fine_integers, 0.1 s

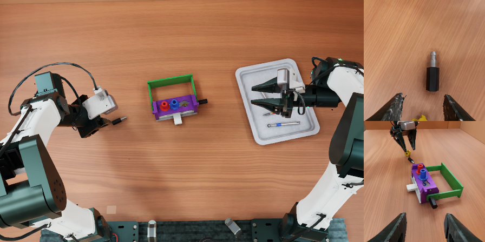R 340 -167 149, 13 97 -22, 99 -13 1, 32. L 323 252 51, 26 -46 -85, -90 -43 -4, 34. Camera 17 19 892, 33 1 -95, -2 -100 -2
34048,-16680,14864,-14737,-13016,-11923,3192,32299,25216,5077,23591,-15034,7039,3381

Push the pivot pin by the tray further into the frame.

34043,-16668,14881,-14735,-13019,-11926,3208,31767,24327,3024,23532,-14818,6533,3434
